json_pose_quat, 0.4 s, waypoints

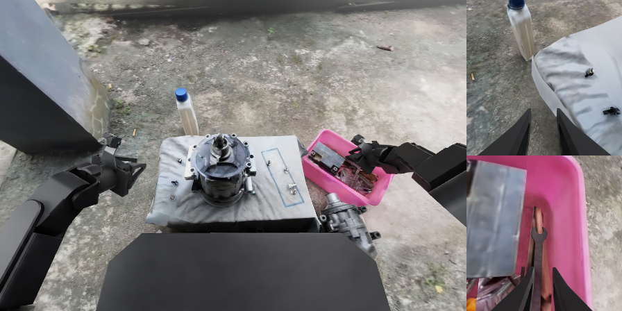R 602 -420 97, 55 29 -78, 73 -63 27, 20. L 471 275 278, 67 -36 -65, -47 -88 0, 29. Base. Camera 217 25 771, 50 -1 -87, 0 -100 1
{"right": {"position": [0.602, -0.420, 0.097], "rotation": [0.007, -0.842, -0.428, -0.328], "gripper": 0.020}, "left": {"position": [0.471, 0.275, 0.278], "rotation": [0.102, 0.881, -0.217, 0.408], "gripper": 0.029}, "base": [0.000, 0.000, 0.000]}

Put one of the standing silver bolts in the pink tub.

{"right": {"position": [0.604, -0.421, 0.099], "rotation": [0.006, -0.840, -0.430, -0.330], "gripper": 0.021}, "left": {"gripper": 0.030}}
